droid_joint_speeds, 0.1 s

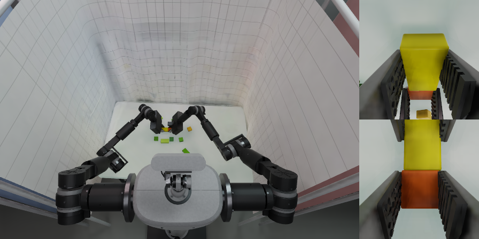R joints -49 101 64 -45 37 74 -69, 572 49 19, 1 50 -87, 100 0 1, 27. L joints -121 -94 134 -74 -34 83 -134, 574 105 20, 0 -38 -93, 100 0 1, 28. Camera -172 7 1357, 53 -2 -85, 0 -100 2

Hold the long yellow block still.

[0.10, -0.02, -0.18, 0.11, 0.16, -0.08, 0.05, 0.80, 0.00, 0.00, 0.01, 0.00, -0.01, -0.01, 0.00, 0.79]
